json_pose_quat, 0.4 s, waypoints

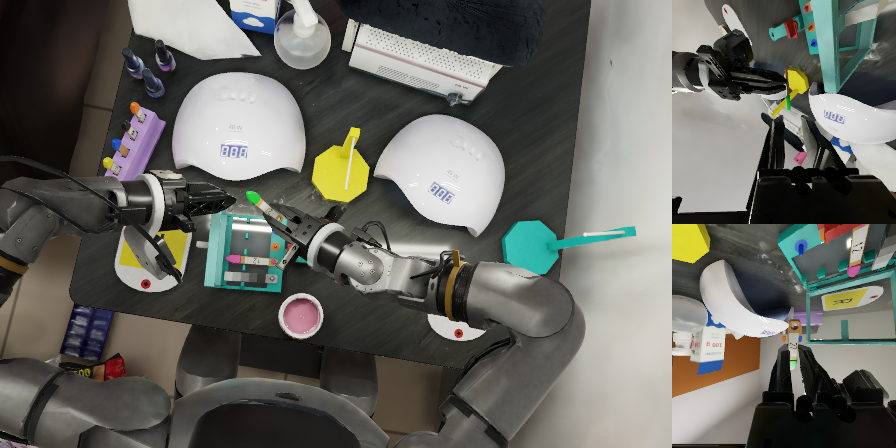R 256 49 117, 37 76 -53, -90 43 -2, 10. L 258 113 159, 31 -75 -59, 34 66 -67, 18. Camera 146 30 859, 15 -9 -99, 17 -98 11
{"right": {"position": [0.256, 0.049, 0.117], "rotation": [0.414, -0.471, 0.737, 0.251], "gripper": 0.010}, "left": {"position": [0.258, 0.113, 0.159], "rotation": [0.216, 0.091, 0.886, -0.400], "gripper": 0.018}}

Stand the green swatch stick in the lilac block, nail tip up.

{"right": {"position": [0.255, 0.050, 0.117], "rotation": [0.415, -0.472, 0.736, 0.251], "gripper": 0.006}, "left": {"position": [0.269, 0.080, 0.137], "rotation": [0.207, 0.084, 0.885, -0.408], "gripper": 0.019}}
